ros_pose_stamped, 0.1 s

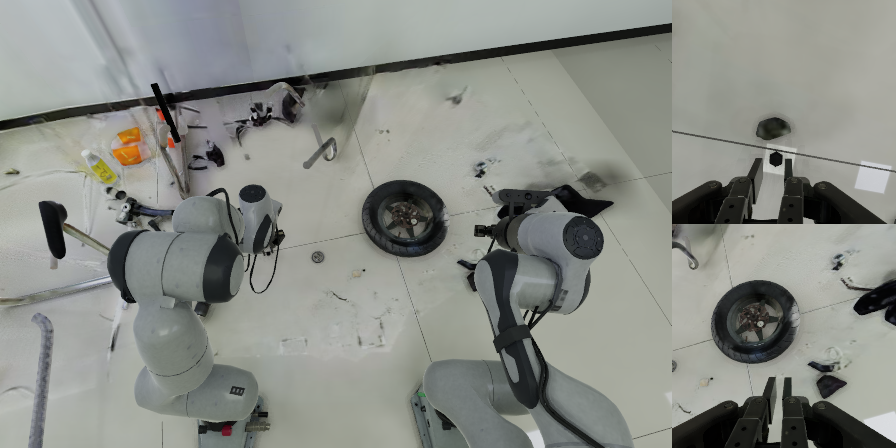R 353 -370 396, 49 1 -87, -4 -100 -3, 10. L 470 232 32, 0 1 -100, 39 -92 -1, 24. Camera -99 34 1256, 48 -3 -88, -1 -100 2
right_pose: {position: {x: 0.3527, y: -0.3702, z: 0.3958}, orientation: {x: -0.967, y: 0.025, z: -0.254, w: 0.010}}
right_gripper: {position: 0.0103}
left_pose: {position: {x: 0.4699, y: 0.2323, z: 0.0318}, orientation: {x: -0.980, y: -0.199, z: 0.001, w: 0.003}}
left_gripper: {position: 0.0237}

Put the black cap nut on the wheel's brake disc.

right_gripper: {position: 0.0101}
left_pose: {position: {x: 0.4714, y: 0.2314, z: 0.0307}, orientation: {x: -0.980, y: -0.198, z: 0.003, w: 0.002}}
left_gripper: {position: 0.0242}
